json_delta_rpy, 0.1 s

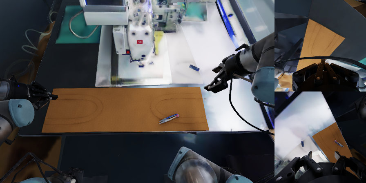R 393 -298 219, 20 23 -95, -85 53 -5, 88. L 356 344 149, 25 -52 -82, 91 42 1, 0. Camera 69 0 753, 46 -1 -89, -1 -100 1

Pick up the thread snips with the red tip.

{"right": {"position": {"x": -8.2, "y": 11.3, "z": -18.4}, "rotation": {"roll": 0.2, "pitch": 0.4, "yaw": 6.7}}}
